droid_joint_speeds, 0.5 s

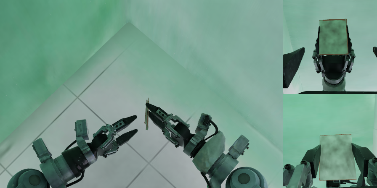R joints -84 66 3 90 95 -21 -25, 340 14 231, 63 77 -11, -14 -2 -99, 49. L joints 84 -50 1 -90 -103 23 36, 303 45 243, 56 -82 -7, 14 0 99, 99. Camera 107 30 1192, 27 1 -96, 2 -100 0

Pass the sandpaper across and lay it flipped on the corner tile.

[0.23, -0.03, -0.16, 0.07, -0.52, 0.23, 0.64, 0.94, 0.23, 0.21, -0.09, -0.02, -0.01, -0.02, 0.25, 0.00]
